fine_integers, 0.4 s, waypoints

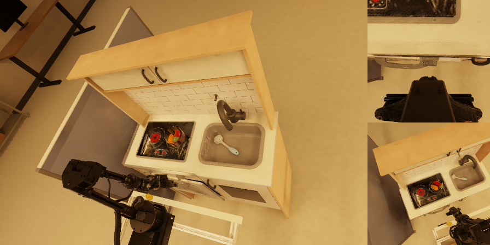R 144 9 -2, 33 3 -94, 5 -100 -1, 0. Camera 16 -499 744, 40 54 -74, 29 -84 -46
14422,940,-177,-30719,-772,-5288,0

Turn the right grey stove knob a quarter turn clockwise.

14654,912,-1603,-30682,-489,-5610,0
